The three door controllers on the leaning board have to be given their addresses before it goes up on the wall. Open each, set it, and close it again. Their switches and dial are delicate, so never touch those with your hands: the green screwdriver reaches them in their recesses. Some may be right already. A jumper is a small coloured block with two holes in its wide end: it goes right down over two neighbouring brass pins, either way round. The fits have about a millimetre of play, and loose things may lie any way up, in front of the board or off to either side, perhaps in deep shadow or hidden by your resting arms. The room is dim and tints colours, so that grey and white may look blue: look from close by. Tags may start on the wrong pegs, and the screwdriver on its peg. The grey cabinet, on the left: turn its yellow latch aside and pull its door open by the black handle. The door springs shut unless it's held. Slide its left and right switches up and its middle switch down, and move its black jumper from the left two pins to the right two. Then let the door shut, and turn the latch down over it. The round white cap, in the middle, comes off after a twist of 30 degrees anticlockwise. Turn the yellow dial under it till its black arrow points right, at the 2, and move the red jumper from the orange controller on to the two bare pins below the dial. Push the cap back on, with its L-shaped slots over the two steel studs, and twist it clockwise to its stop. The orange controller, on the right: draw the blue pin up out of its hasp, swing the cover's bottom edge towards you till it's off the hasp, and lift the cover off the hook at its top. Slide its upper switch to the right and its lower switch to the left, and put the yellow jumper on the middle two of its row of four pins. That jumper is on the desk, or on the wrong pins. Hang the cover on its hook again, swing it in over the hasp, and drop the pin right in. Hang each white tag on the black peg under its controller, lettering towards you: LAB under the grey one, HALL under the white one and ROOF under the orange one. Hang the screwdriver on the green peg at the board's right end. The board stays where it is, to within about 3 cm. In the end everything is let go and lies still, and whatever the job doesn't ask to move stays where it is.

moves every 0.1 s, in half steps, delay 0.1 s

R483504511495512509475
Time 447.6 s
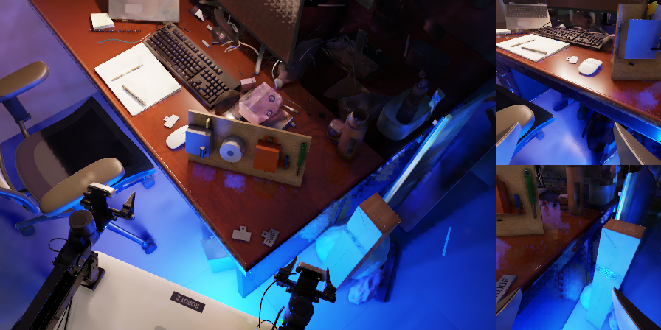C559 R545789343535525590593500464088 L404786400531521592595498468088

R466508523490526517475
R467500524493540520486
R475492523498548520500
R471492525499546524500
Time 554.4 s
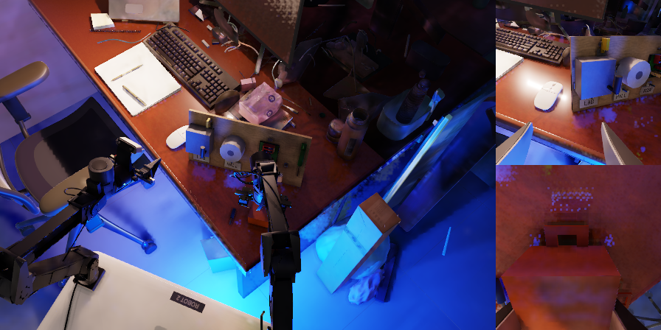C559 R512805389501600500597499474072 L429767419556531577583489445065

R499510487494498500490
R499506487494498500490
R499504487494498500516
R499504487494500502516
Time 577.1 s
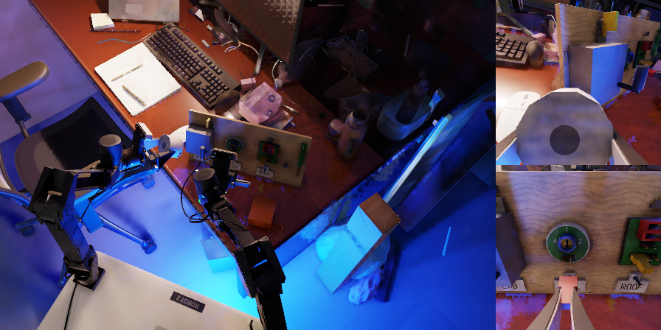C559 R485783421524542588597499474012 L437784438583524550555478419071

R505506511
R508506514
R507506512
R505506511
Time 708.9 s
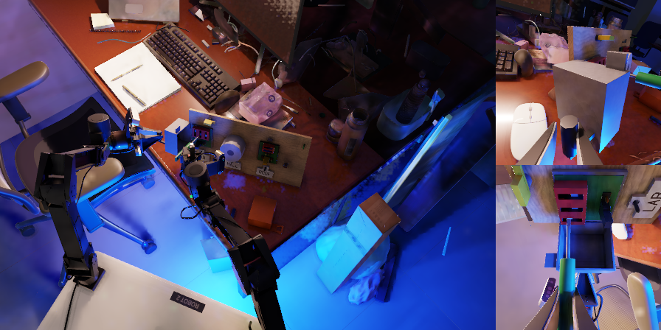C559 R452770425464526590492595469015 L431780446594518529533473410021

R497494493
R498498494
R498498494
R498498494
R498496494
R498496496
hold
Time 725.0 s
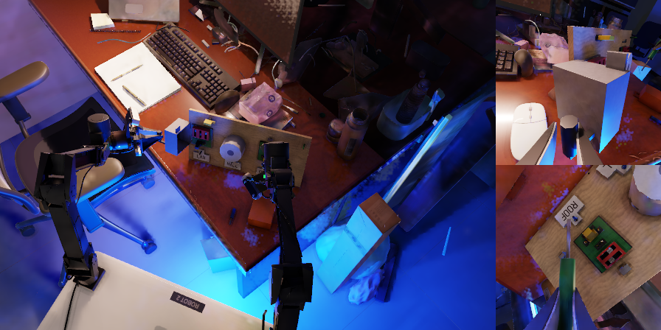C559 R525772410511579560442456568015 L431780446594518529533473410020

R528518499481464475490
R528518499481462475490
R525518498479462476490
R527520498479462476490
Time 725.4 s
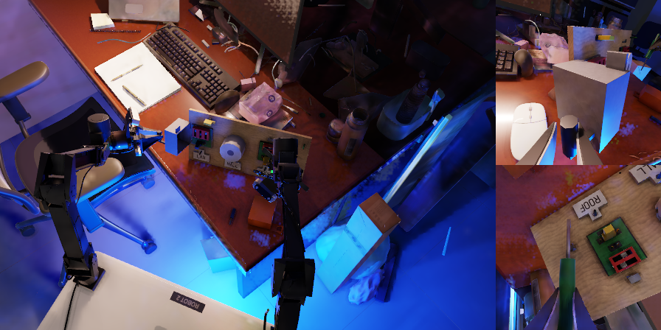C559 R531773411512582556423472557015 L431780446594518529533473410020

R527520498479462476490
R529520497479462476490
R525520498481464480490
R523520499482466482490
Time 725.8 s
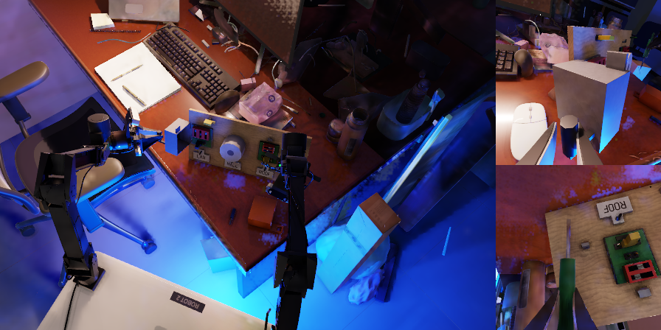C559 R536774412513585552409489540015 L431780446594518529533473410020

R515520505487478488490
R508522510490488496490
R504520509493494499490
R505520507494496500490
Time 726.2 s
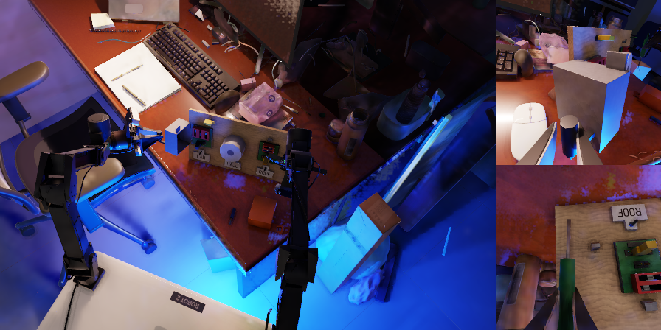C559 R539775415513586550405496532015 L431780446594518529533473410020

R505518507494498500490
R506518509494498500490
R505518507492498501490
R503516501492498501490
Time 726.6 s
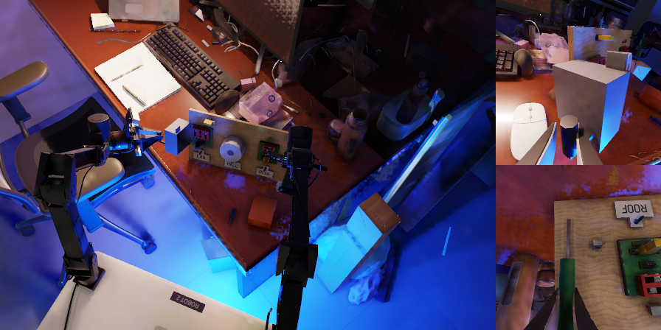C559 R540776418513585550405496531015 L431780446594518529533473410020

R500514494493498503490
R499514492494498502490
R499512492
R500512494
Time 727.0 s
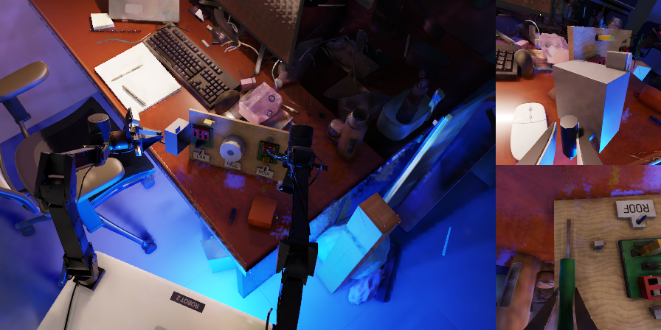C559 R540777418513586549405496531015 L431780446594518529533473410020

R500506494
R500506494
R500508494
R500508494
R500506494
R500506494
R500506494
R500506494
R500506494
R500506494
R500506494
R500506494
R498504496
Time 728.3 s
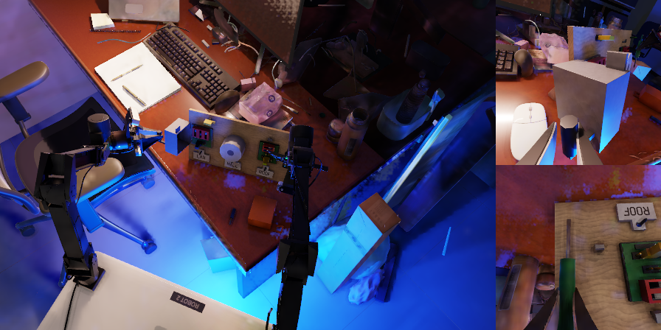C559 R540778417512586549405496531015 L431780446594518529533473410020

R498504496
R498504496
R501504502
R501506508
R501508508
R500512500
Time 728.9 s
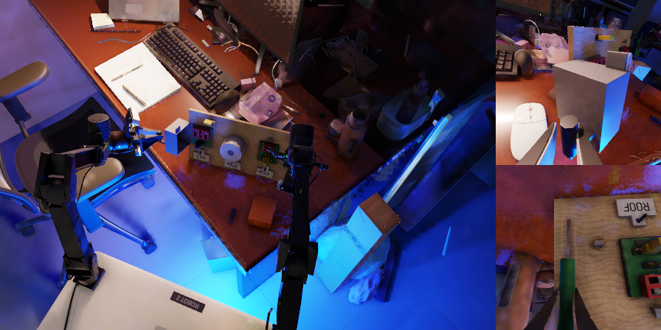C559 R540777419512586549405496530015 L431780446594518529533473410020

R500510496
R501508497
R499508498
R498508496
R498508496
R499508498
R499508498
R499508498
R498510496
R498510496
R499508498
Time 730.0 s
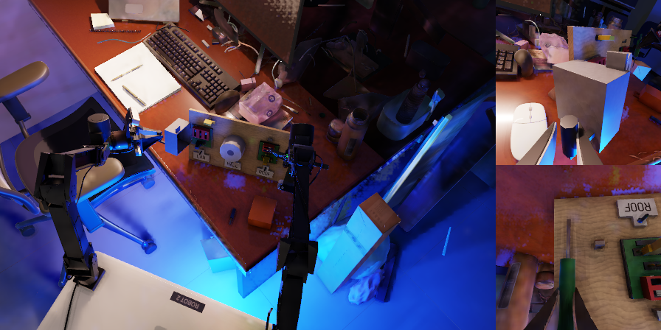C559 R540777419512586549405496531015 L431780446594518529533473410020

R499506498
R499506498
R499508498
R501510502
R502512504
R502512504
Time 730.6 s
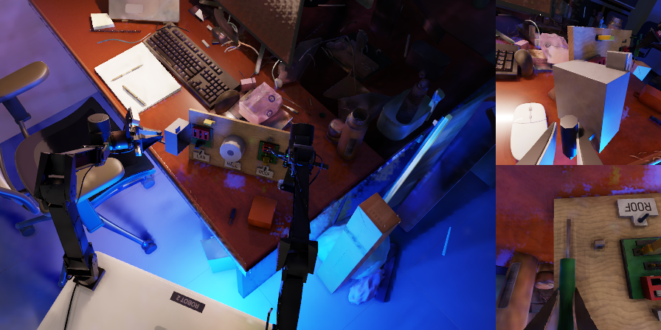C559 R540777419512586549405496530015 L431780446594518529533473410020

R500510500
R499508498
R499510498
R499508498
R499508498
R499508498
R499510498
R499510498
R499510498
R499510498
R499510498
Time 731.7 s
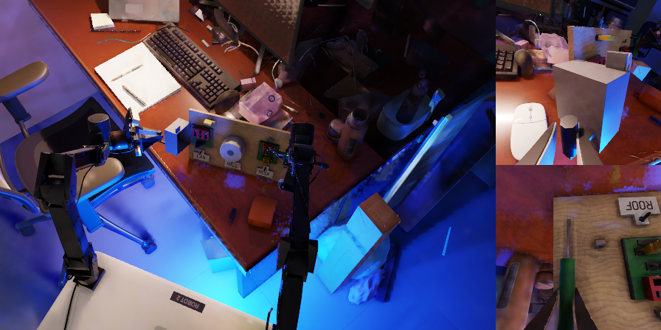C559 R541778420512586549405496530015 L431780446594518529533473410020

R498508496
R499506498
R499506498
R499504498
R499504498
R499504498
R499504498
R499504498
R499504498
R499504498
hold
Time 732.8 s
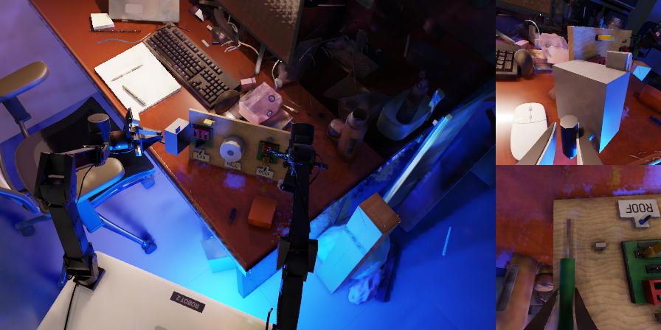C559 R540778419512587548405496530015 L431780446594518529533473410020

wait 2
R501502502
R502504504
R503506507
R503504512
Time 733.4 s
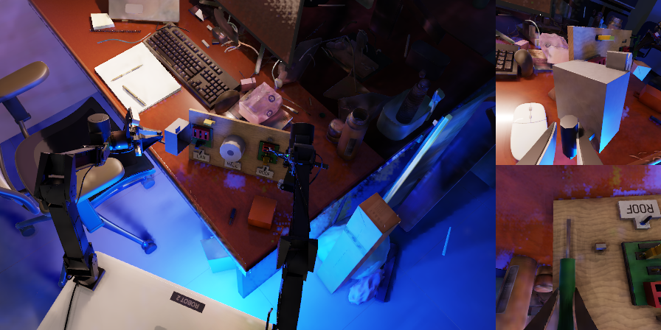C559 R541779420512587548405496530015 L431780446594518529533473410020

R502504510
R504504509
R505504511
R503504507
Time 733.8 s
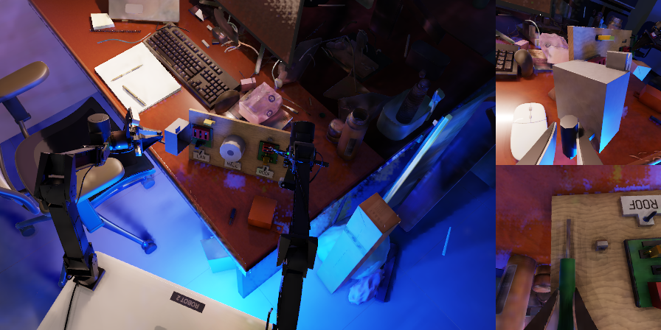C559 R541780422512587548405496530015 L431780446594518529533473410020

hold
hold
hold
R502500504
R502502510
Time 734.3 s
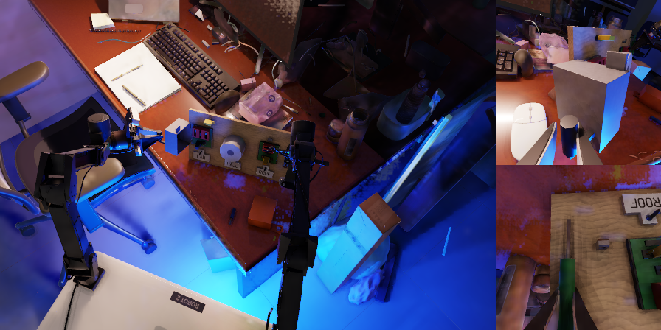C559 R542780423512587548405496530015 L431780446594518529533473410020

R503504507500498500522
R501504502500498500522
R500500500500500500518
hold
